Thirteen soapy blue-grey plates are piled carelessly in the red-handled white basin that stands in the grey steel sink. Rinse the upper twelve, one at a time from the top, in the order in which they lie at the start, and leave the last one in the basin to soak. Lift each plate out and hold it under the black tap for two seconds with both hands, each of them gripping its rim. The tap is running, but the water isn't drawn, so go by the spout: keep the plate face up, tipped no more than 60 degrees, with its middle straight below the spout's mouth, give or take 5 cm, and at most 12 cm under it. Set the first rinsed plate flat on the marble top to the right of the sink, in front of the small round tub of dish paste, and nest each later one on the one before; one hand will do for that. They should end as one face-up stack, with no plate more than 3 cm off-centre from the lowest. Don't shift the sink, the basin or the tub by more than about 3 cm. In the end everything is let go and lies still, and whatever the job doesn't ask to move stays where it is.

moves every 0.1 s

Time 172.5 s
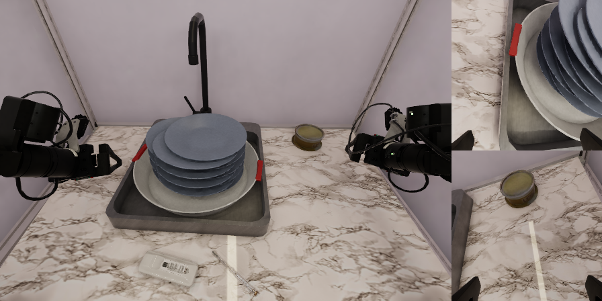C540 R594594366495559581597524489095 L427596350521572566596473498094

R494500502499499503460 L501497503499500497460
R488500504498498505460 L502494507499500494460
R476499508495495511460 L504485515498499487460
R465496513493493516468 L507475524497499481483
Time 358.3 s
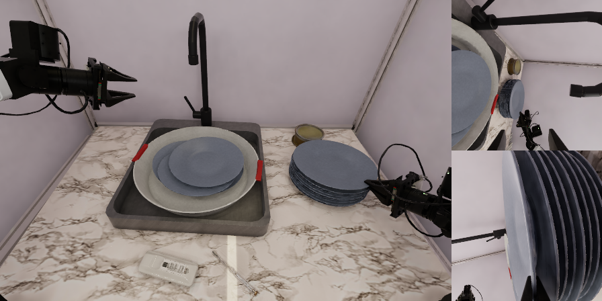C540 R602616360453533582516595471003 L444561385577534554528406518038

hold
hold
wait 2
R500500500500500500522
R500500500500500500522
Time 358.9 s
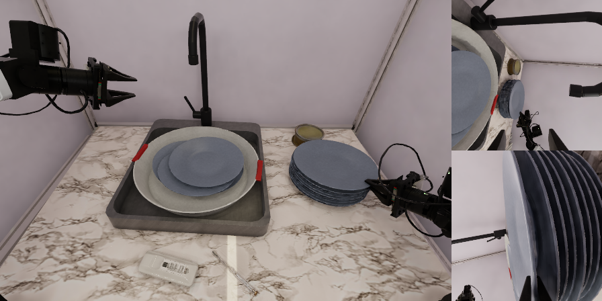C540 R603615360453532582516595473014 L444560385577533554528406518038

R500500500497501499518
R499503499493501498500
R499503499486501495500
R501501501481501491500
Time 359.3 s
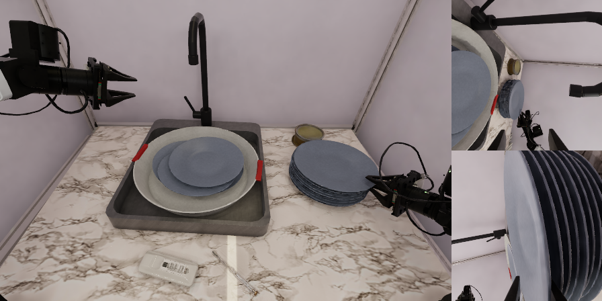C540 R603614360453534581517594470023 L444560385577533554528406518038

R501500502474501485500
R498505498467501482500
R499510489465502483500
R502514479466502485500
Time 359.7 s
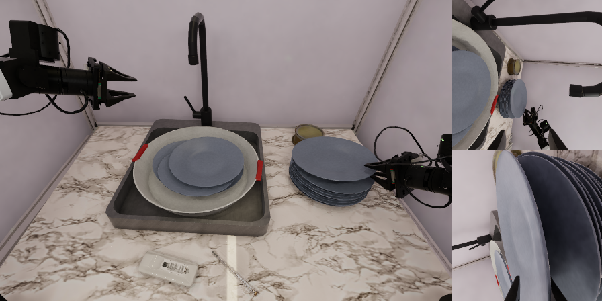C540 R603609365459554573530584455023 L444560385577533554528406518038

R510512464472502489500
R515507454479502493500
R511482459488498496500
R505458469495495499500
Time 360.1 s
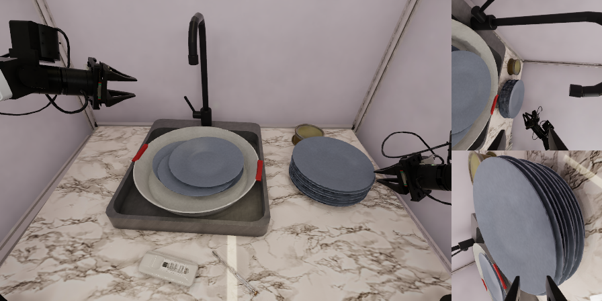C540 R607606358465565567534576444023 L444560385577533554528406518038

R473454486497488501500
R445463494495482502500
R420494498490480502500
R409515501487481501500
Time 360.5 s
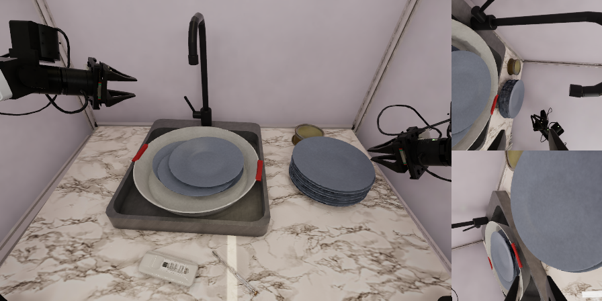C540 R591591361452561563544579458023 L444560385577533554528406518038

R413530507485486499500
R421535515487490496500
R425530522490492494500
R427524526494492493500
